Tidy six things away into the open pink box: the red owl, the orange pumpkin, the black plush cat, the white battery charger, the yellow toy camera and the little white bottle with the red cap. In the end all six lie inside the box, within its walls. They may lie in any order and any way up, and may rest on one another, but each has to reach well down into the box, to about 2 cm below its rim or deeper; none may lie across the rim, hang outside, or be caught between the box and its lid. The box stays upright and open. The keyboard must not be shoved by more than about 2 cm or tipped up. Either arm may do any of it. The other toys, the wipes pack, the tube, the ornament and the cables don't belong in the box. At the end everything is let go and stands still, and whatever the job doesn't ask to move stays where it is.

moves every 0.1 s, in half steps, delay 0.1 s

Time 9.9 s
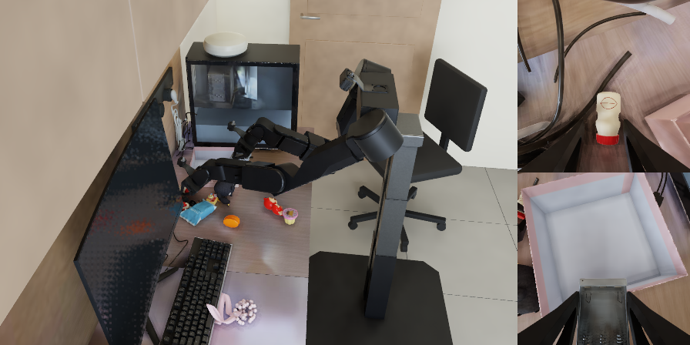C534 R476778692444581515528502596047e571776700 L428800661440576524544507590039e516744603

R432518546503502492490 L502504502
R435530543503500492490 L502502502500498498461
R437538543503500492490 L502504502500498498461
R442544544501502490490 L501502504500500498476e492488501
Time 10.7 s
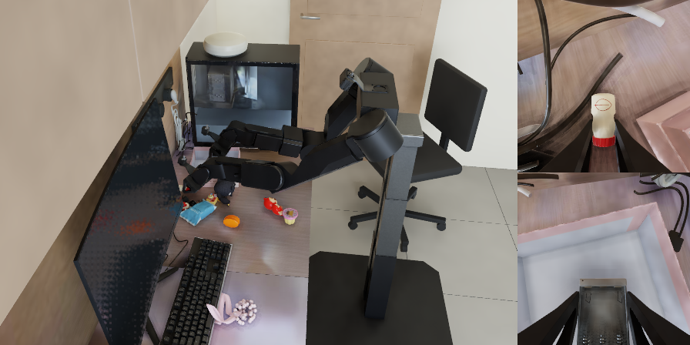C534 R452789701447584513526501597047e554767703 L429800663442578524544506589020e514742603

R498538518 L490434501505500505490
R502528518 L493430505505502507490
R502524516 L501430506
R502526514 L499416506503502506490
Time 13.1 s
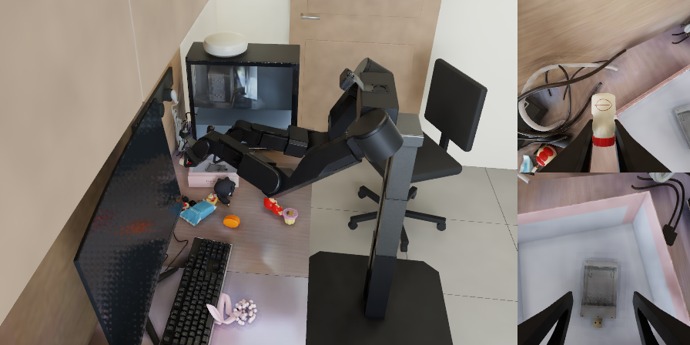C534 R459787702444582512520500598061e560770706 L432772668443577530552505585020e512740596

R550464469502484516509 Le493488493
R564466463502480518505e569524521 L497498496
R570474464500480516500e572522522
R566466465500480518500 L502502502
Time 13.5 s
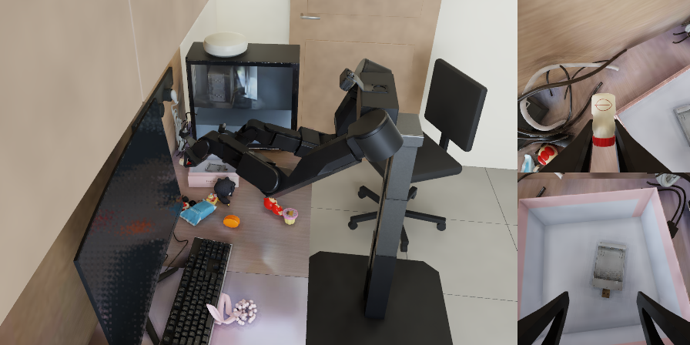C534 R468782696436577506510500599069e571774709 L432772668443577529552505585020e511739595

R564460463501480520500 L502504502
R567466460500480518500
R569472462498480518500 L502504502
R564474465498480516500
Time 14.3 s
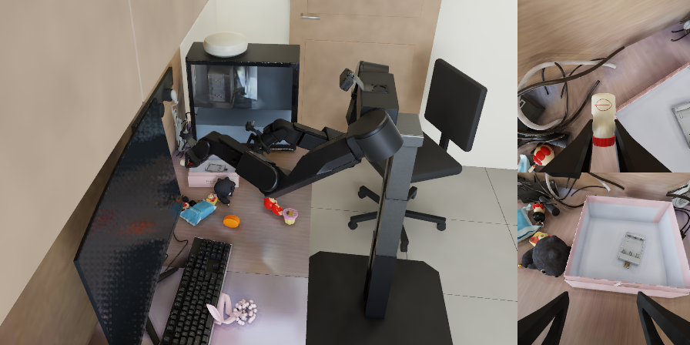C534 R488774687423563491489500599069e592777714 L432773668444577529552505585020e510738595

R532488483499492506500 L498496502
R526490484499494506500
R520490483499494506500
R522494485498492502500
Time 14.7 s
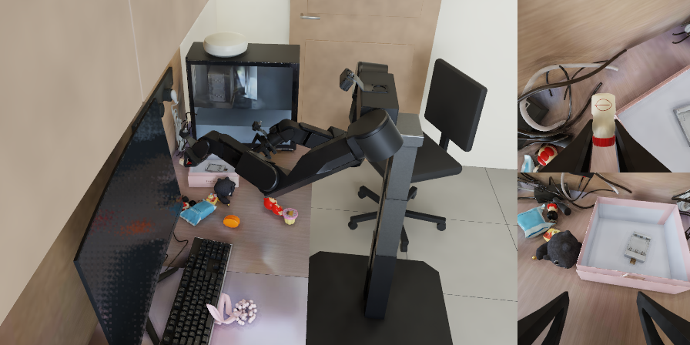C534 R493773685421560488485500599069e598777715 L432772668443577529552505585020e510737595

R520492485499492504500
R520490487501494504500
R520494487498496502500 Le493490493
R514494488 Le493490493
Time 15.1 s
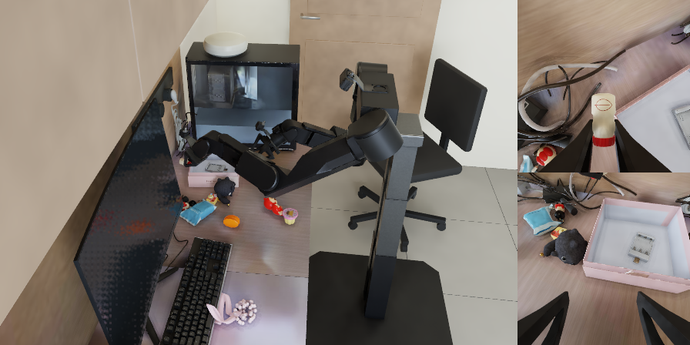C534 R495772683420558485482500598069e600777716 L432772668444577530552504586020e510737595

R509496493 L497498494
R507496493
R507494493
R505496493
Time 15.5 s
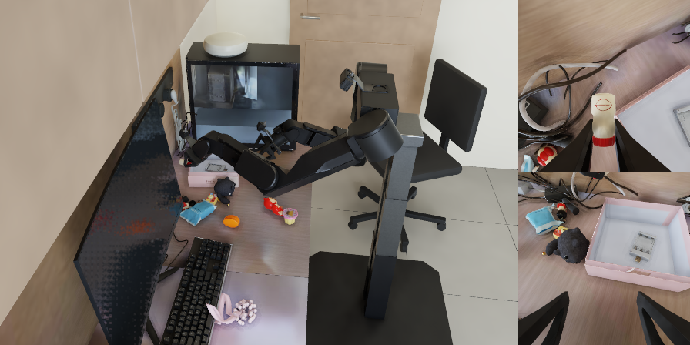C534 R496772683420558485481500598069e601777716 L432772668443577529552506585020e509736594

R505498495
R503500495
hold
hold
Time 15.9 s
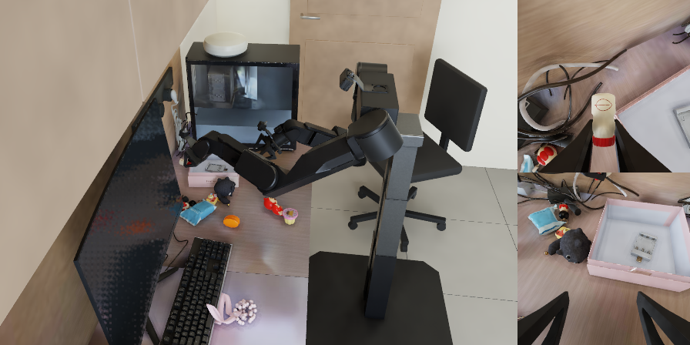C534 R497771682420557484481500598069e601777716 L432772668443577529551505586020e509736594

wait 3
L517510524502512500490
L535518548502522500490
L544524557502524498490
L547526562503526495490
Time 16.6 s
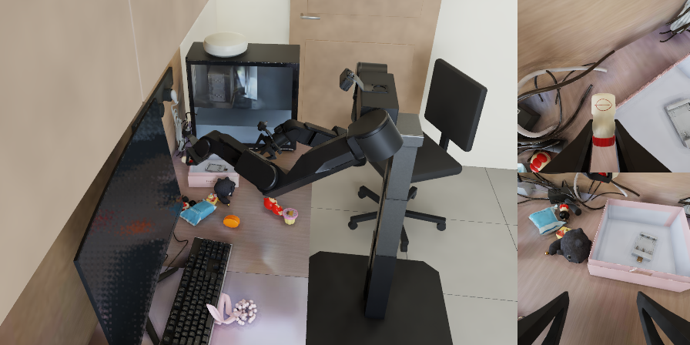C534 R497771682420557484480500598069e601777716 L434772672445576535559505581020e509736594

L554532567503528495490
L552534568501526496490
L551540560499524494490
L548544556499524492490
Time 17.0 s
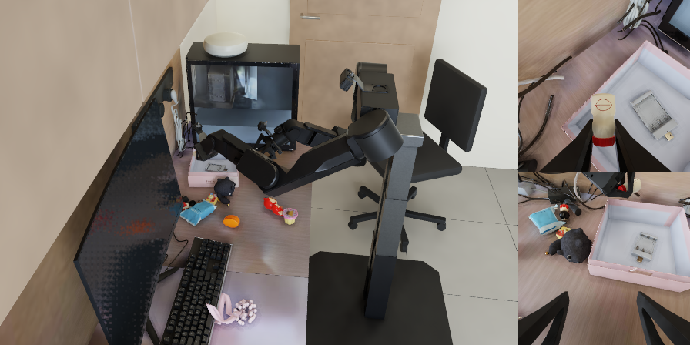C534 R497771682420557484480500598069e601777716 L443775685454575548574503567020e510736598

L546542556499524492490
L541552549497520494490
L534556544499518496490
L522562525497510494490
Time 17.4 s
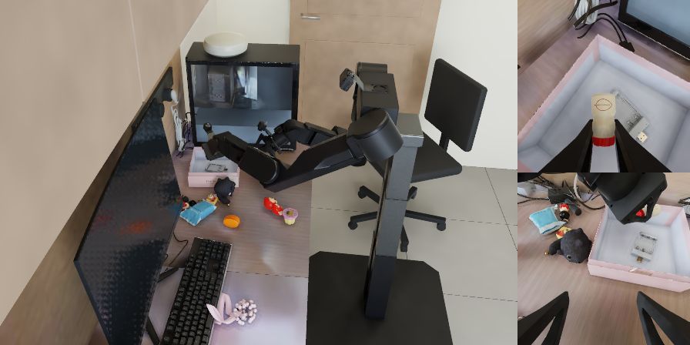C534 R497771682420557484480500598069e601777716 L452781696465575556585501553020e511736604

L509566505495502495490
L504560497495498497490
L503552495495498497490
L506532499e500492516
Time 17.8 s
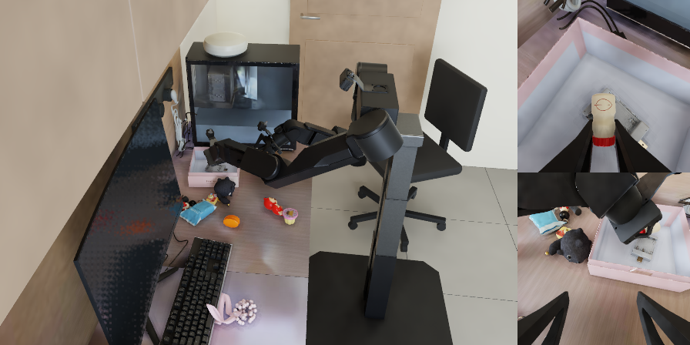C534 R497771682420557484480500598069e601777716 L453790698467575557586499550020e512735608

L508520501e499492510
L504512499496500501517
L500506500498500500517
L502506500498500500515
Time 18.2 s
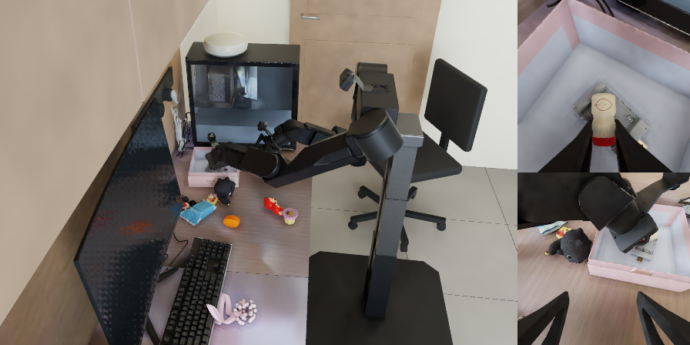C534 R497771682420557484480500598069e601777716 L455794698469576557587498550027e512735609

L500506498
L500506500
L500506500
hold
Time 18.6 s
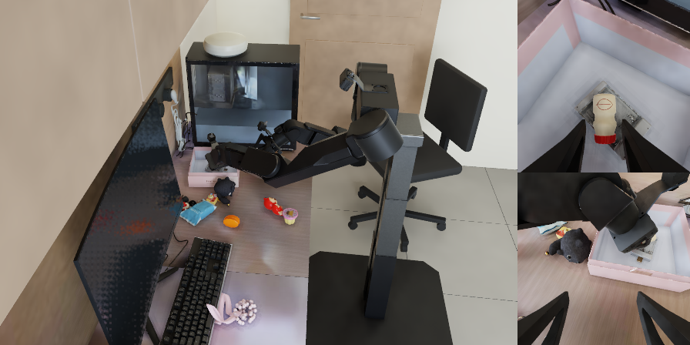C534 R497771682420557484480500598069e601777716 L454794698468576556586499550035e512735609

L503464504513500506500
L503428504526502515500
L512422486530516516540
L518452457524524511540
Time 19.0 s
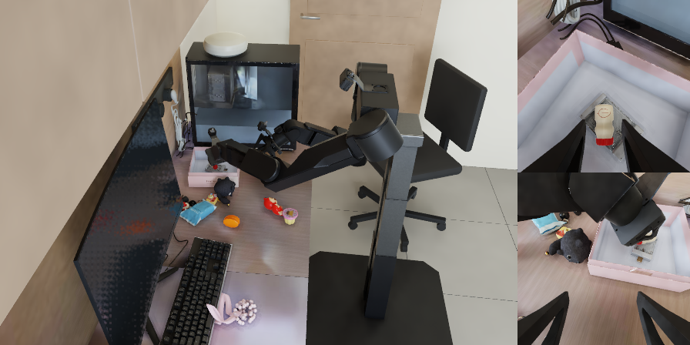C534 R497771682420557484480500598069e601777716 L454785699465568564588500548043e511737604

L519476435513530504540
L522482428506532499531
L518478429504534501519
L521478431504534501507
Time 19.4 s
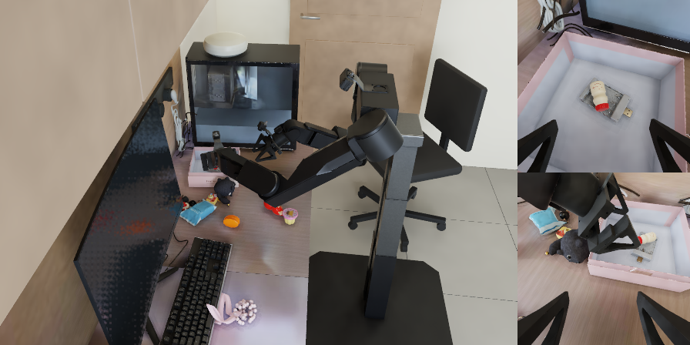C534 R497771682420557484480500598069e601777716 L460782687480562576596499526095e510738587

L514480429498532502500
L513482432496532503500
L504488457498520500500
L501494462492514499500
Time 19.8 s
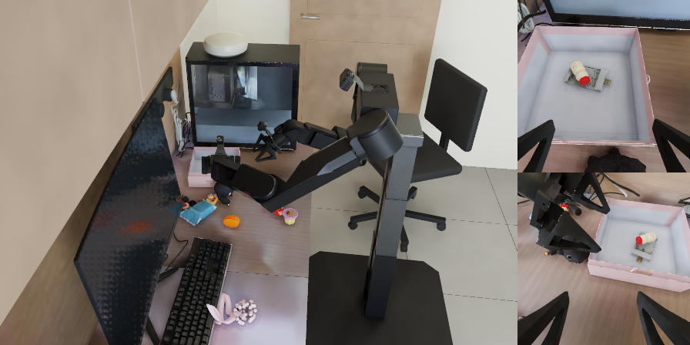C534 R497771682420557484480500598069e601777716 L465779675500563578600500500098e507732577

L506502457486516500500
L502500455484516502500
L494504458486510502500
L494508469490506501500
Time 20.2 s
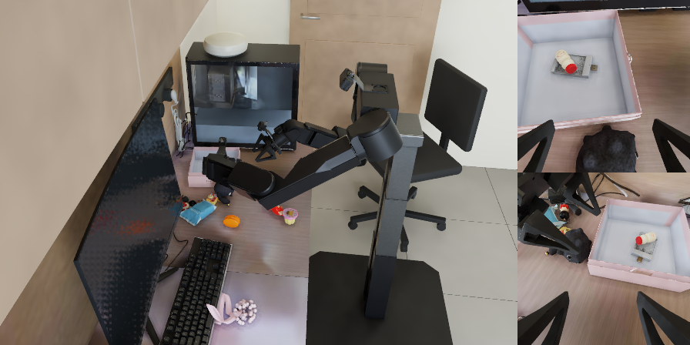C534 R497771682420557484480500598069e601777716 L468779669509569572599500488098e505729576

L498510474492506499500
L496510474492506501500
L491506475492504503500
L493506479492504501500
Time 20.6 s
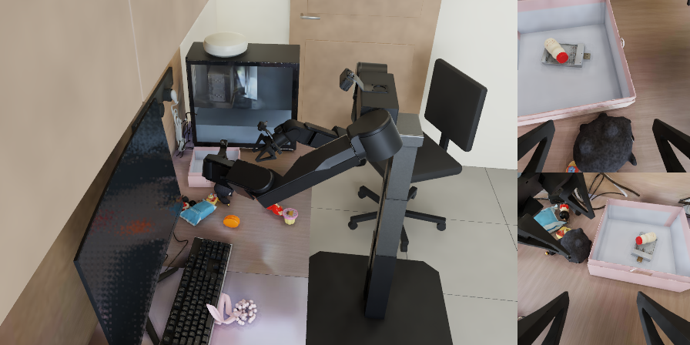C534 R497771682420557484480500598069e601777716 L469781666513573567598499482098e504726576

L495508476492504501500
L493506481
L494502489
L494500489
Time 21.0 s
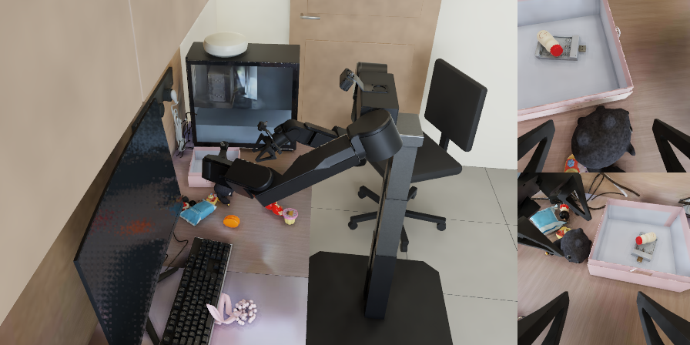C534 R497771682420557484480500598069e601777716 L469783664514575564598499479098e504725576

L494500489
L494500489
L495500491
L495500491
L495500493
L497498496
hold
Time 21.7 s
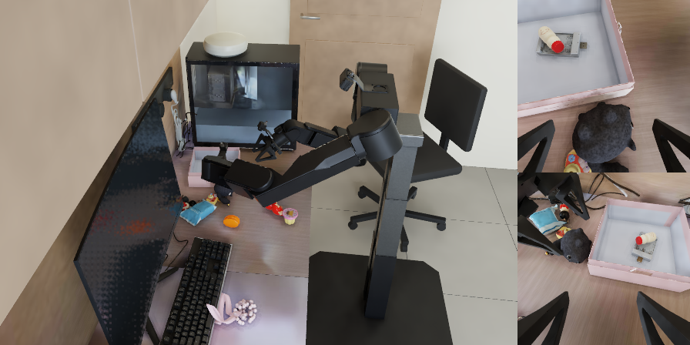C534 R497771682420557484480500598069e601777716 L469783663514576564598499480098e504725575

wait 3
L499512496
L497526494
L497544490
L499554492
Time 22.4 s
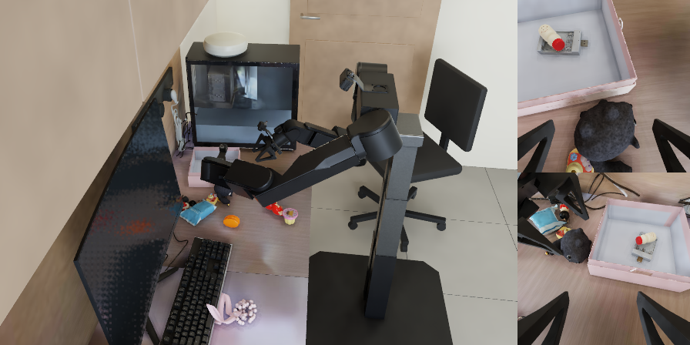C534 R497771682420557484480500598069e601777716 L467785661513576564598501479098e504725576

L504548499
L511542509
L514532510499502496490
L511520507499502496490
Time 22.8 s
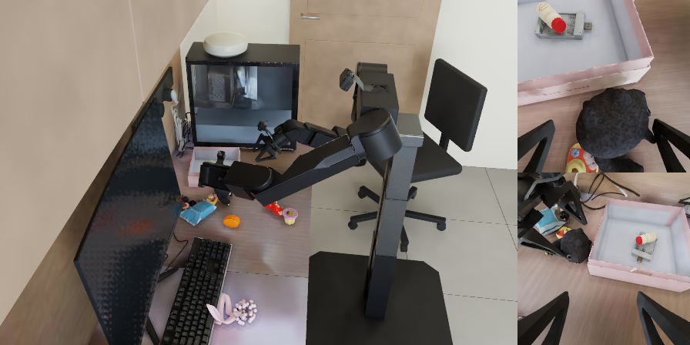C534 R497771682420557484480500598069e601777716 L466791660512576564598502480097e504726577

L507512505500500498494
L507508507
L509508509
L509506509
L509506509500502498460
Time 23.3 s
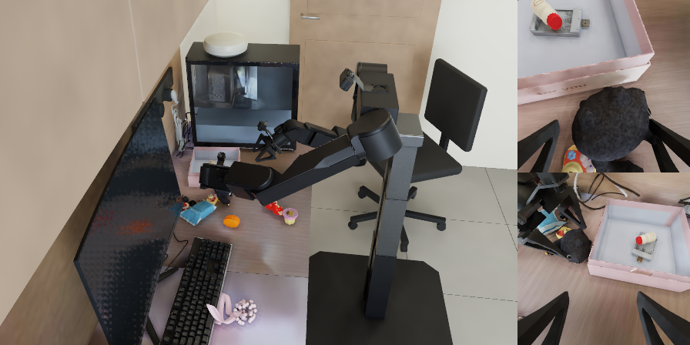C534 R497771682420557484480500598069e601777716 L466792660513576564598501480088e504726578

L507506507500502498460
L502504502500500500460
L499504496498498500460
L502502498500500500460
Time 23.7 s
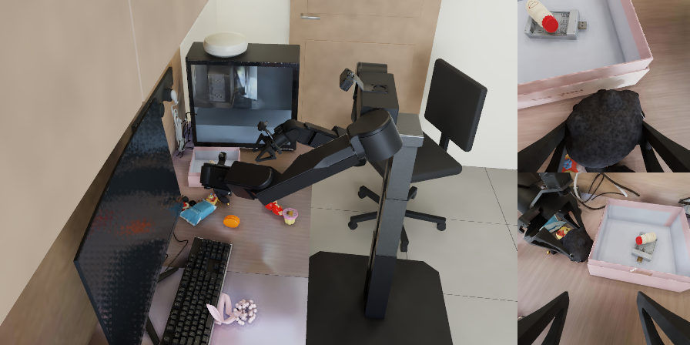C534 R497771682420557484480500598069e601777716 L467793661513576563598500479066e504726579

L504500501502500498460
L502480500
L500458500
L498436502
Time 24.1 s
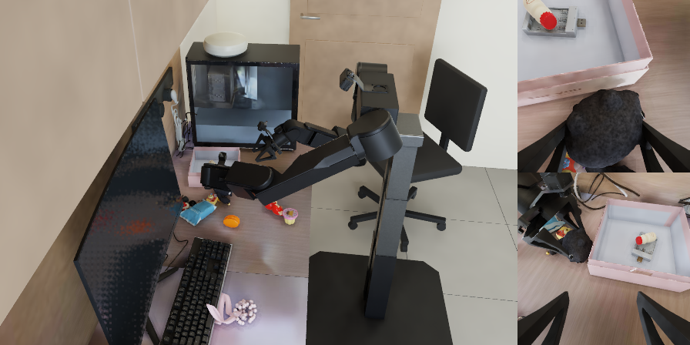C534 R497771682420557484480500598069e601777716 L468792661514577562598498480066e504726579

L495418505
L491408536505492505490
L485396569505484507490
L496420557507494507490
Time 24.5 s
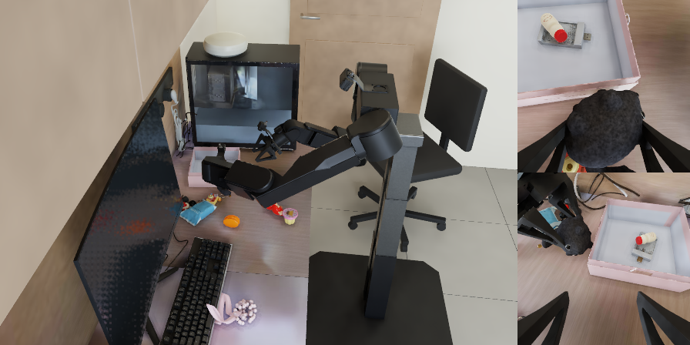C534 R497771682420557484480500598069e601777716 L467782662511578562599496487066e504726575

L507454535507506505490e498498512
L502482512
L493486505
L497490505
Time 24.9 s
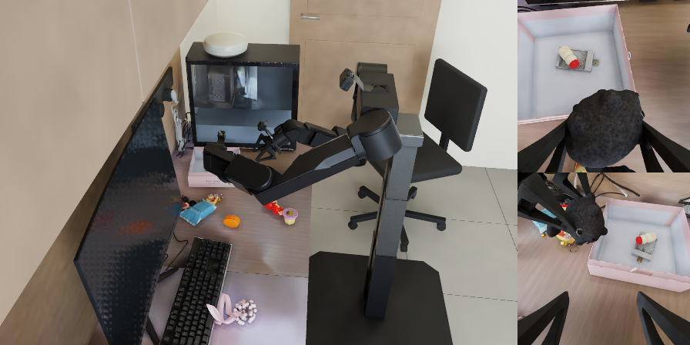C534 R497771682420557484480500598069e601777716 L467774668509576564599499487066e504725576

L497490505
L499492504
L499494504
L498496502
hold
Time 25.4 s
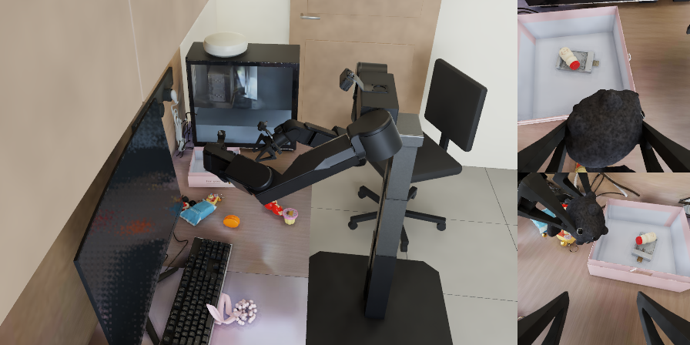C534 R497771682420557484480500598069e601777716 L467773668509576564599499487066e504725577

hold
hold
L496498529500490500490
L494496559500482500490
L506490572502486500490
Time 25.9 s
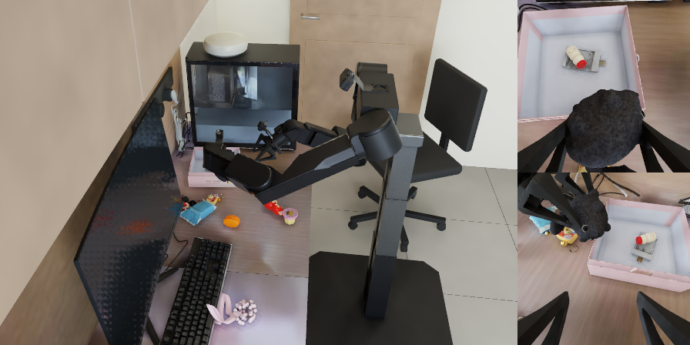C534 R497771682420557484480500598069e601777716 L464773671504577564600500494066e504725579

L508496576502486498490
L501502568502482498490
L500506571500482500490
L500508571500482498490
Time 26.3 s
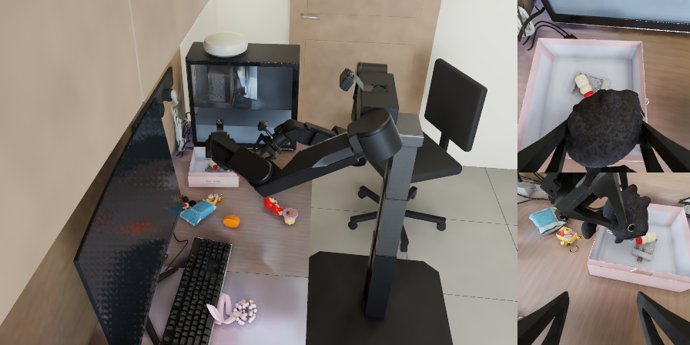C534 R497771682420557484480500598069e601777716 L464771686495576565600501506066e504726589

L497508569499480496490
L495512565500480498490
L496528557500482498490
L495546549497484496490
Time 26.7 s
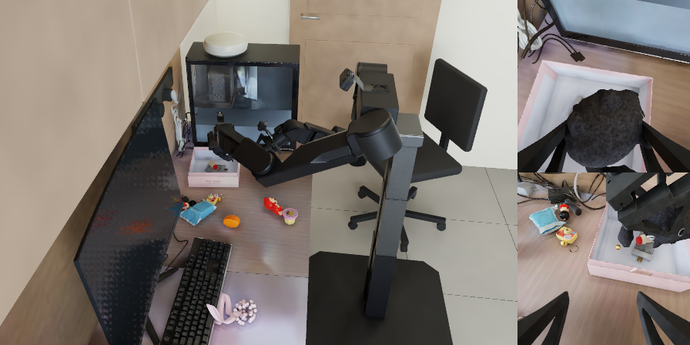C534 R497771682420557484480500598069e601777716 L463771701486576564598501520066e506727602

L495562523495490497490
L496568501495494497490
L496562486495496497490
L493544481494496499490
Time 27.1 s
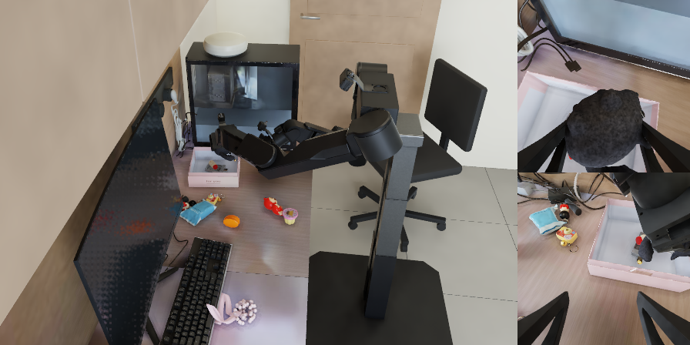C534 R497771682420557484480500598069e601777716 L463779708484575564597500525066e508727611

L494522485
L499508494
L497508494
L499506494
L497504494
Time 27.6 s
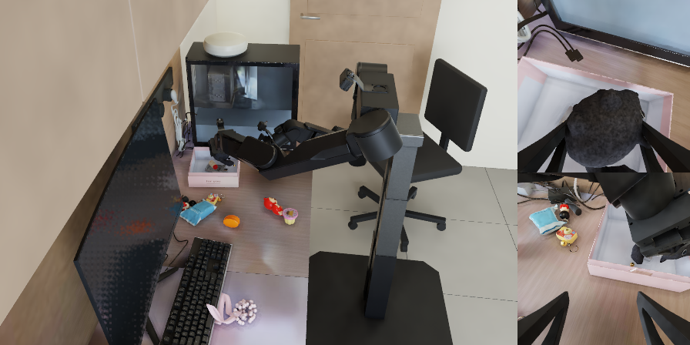C534 R497771682420557484480500598069e601777716 L463782706483576563597500526066e509728611

L499502496
L500504498
hold
L499512494504496499490
L498522488506490499490
L502522488504494497490
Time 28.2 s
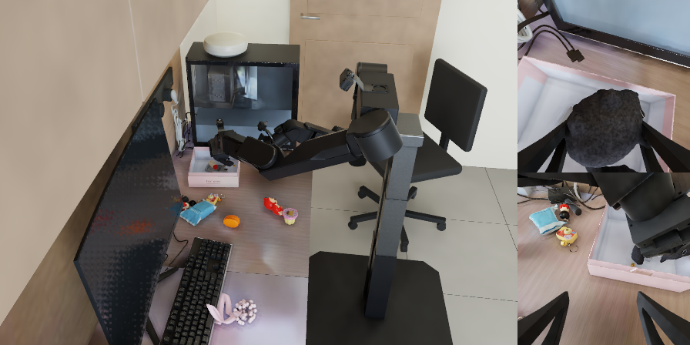C534 R497771682420557484480500598069e601777716 L462784706482575563596500528066e509728611

L503508494
L498494502502500502519
L499492504500500502519
L501492504500502502516
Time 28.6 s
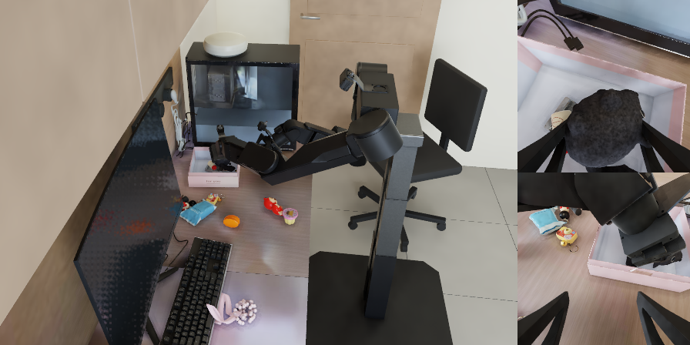C534 R497771682420557484480500598069e601777716 L463788705482575563595498530073e510731610

L501490504
L498492502
L498494502
L496498499
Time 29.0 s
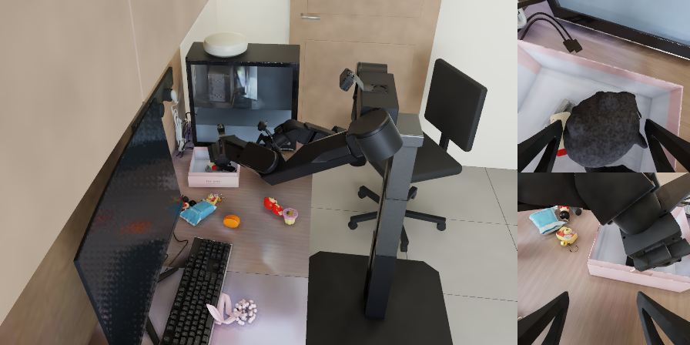C534 R497771682420557484480500598069e601777716 L464787705482575563596498529082e510731610

L498498500
L498498498
L498478498
L500458498
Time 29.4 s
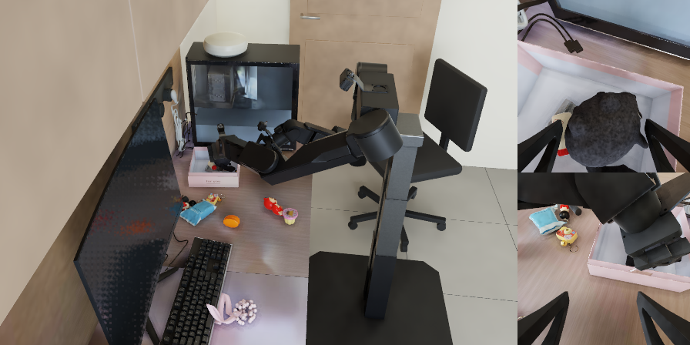C534 R497771682420557484480500598069e601777716 L464787705482576563596499529082e510731609

L497440492504496499500
L500436486504494499500
L507462461502486500487
L514484442502480498487
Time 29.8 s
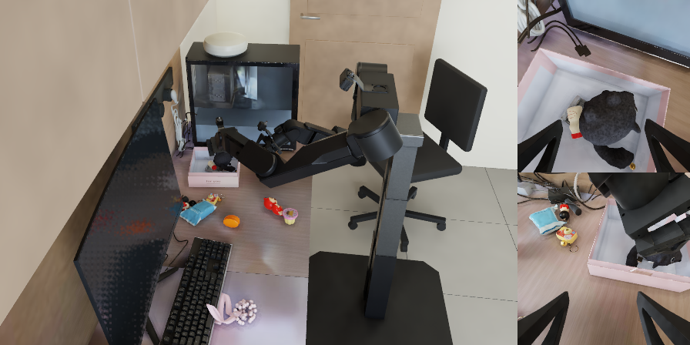C534 R497771682420557484480500598069e601777716 L461775700476577560593501537077e509733602

L523502434501480496493
L527516432499480496500
L525508436500480498500
L522502436502480498500
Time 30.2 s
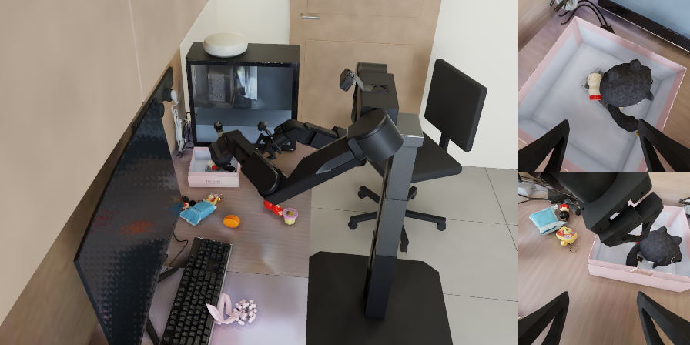C534 R497771682420557484480500598069e601777716 L463776687468578554586500550069e511739590

L521506434502480498500
L520510429500478498500
L521510431501480496500
R488504489502492498500 L519508433502480498500
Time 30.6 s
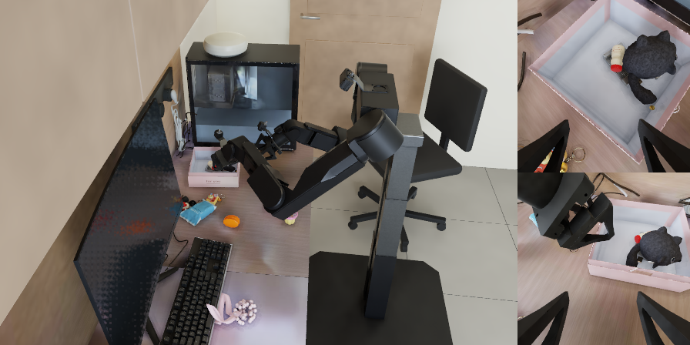C534 R497771682420557484480500598069e601777716 L465777673460579547577500564069e515746579

R475508477503484494500 L516508429502478500500
R464512477505482489500 L521512433502478498500
R457512482505484491500 L521516431502478498500
R459518479507482489500 L519516431502478498500
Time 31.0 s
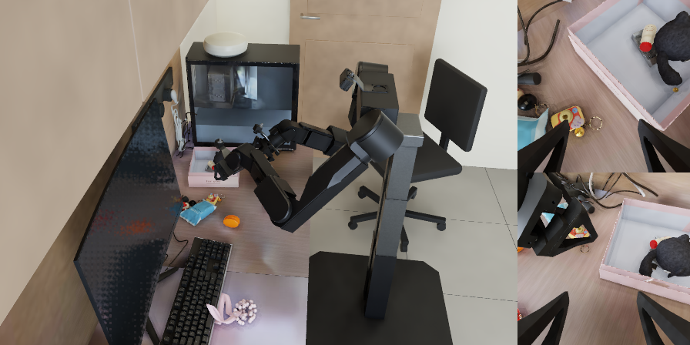C534 R493772676424560475470501595069e594776717 L466779659453579539564500577069e520751570

R461522477506482487500 L518516427502478498500
R457518478507482489500 L518518429502478498500
R459518477507482489500 L518518427499476496500
R459520477507482489500 L519518431499478494500
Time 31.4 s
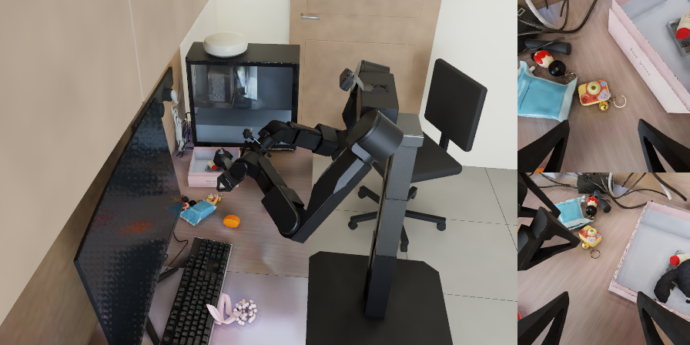C534 R486774670433566467457500590069e583774719 L468781644447579530550500587069e526755562

R459520477507482489500 L516516429497478494500
R458520475509482489500 L516518425497476490500
R458518473507482489500 L516520429499478490500
R458518472507482489500 L514518427497478490500
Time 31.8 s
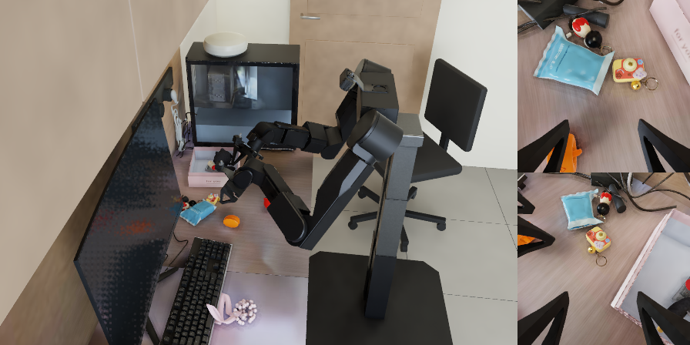C534 R478777665443573461443499582069e570769720 L470784628447582519533500595069e532756554

R457518468507482489500 L518520425496476486500
R459518463505482489500 L514518427498476486500
R454524460508478487500 L510512458499486492500
R448530457510474486500 L506508485
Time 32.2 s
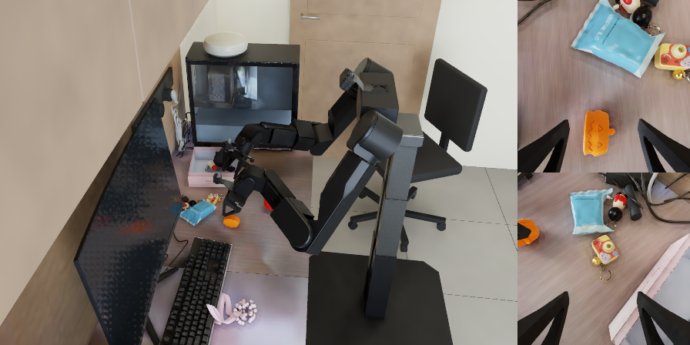C534 R472779659452577458433499574069e559764719 L472786616451586510519500598069e534756549

R462520473507486491500 L506504501e493490493
R469522478505490491500 L508506501e491486491
R472526474507484491500 L510506501
R468530470507484489500e441458480
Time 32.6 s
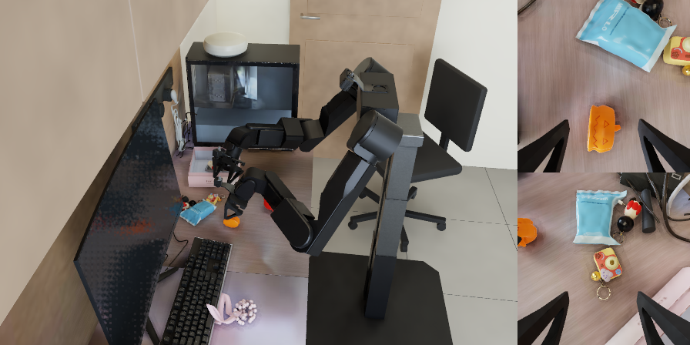C534 R465784654462582457423498564069e548758716 L474788615452587509517500598069e534755548

R473506478501492496500
R479510491505494495500
R484516486505492495500 Le486482490
R481514480505492495500 Le484480490
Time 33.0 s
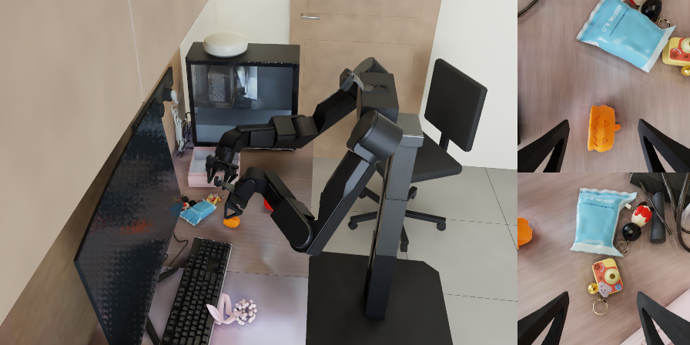C534 R461786651468584457419499558069e541753714 L474788615452587509517499598069e534755548

R481502482504494497500 L497498496
R484506488504494497500
R486510490504494497500 L502504502
R486510490505496495500 L502504502
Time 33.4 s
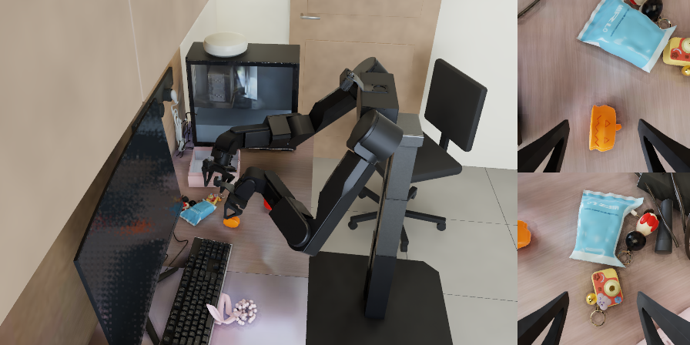C534 R458788648472586456415500553069e536749711 L473787615452587509518500598069e532753547

R484506488504496497500 L502504502e487484494
R488502489 Le485482494
R494504497 L495496497
R498504498 L498496498
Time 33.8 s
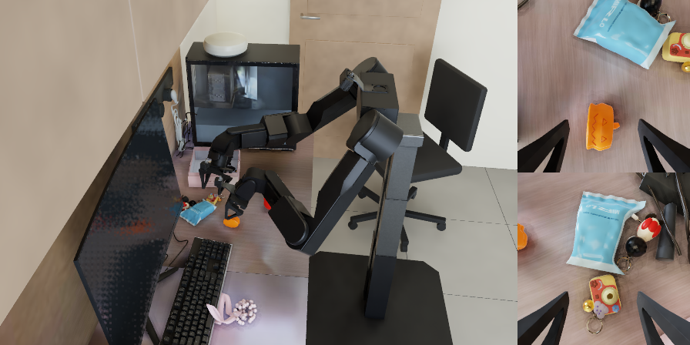C534 R456788646474586456415500552069e534747709 L474788615453588509518500598069e531751546

hold
hold
hold
hold
